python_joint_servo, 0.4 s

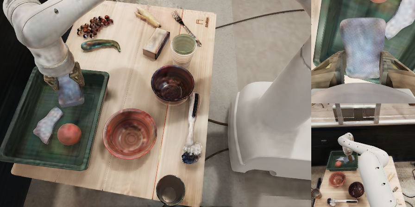R joints 20 61 38 43 -32 83 -63, 737 111 110, 0 2 -100, 94 35 1, 60. Camera 423 479 760, 6 -46 -89, -99 -12 0
arm.servo_j([0.353, 1.056, 0.672, 0.750, -0.567, 1.455, -1.093])
arm.gripper.move(0.060)

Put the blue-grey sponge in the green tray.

arm.servo_j([0.356, 1.154, 0.661, 0.762, -0.601, 1.367, -1.084])
arm.gripper.move(0.050)
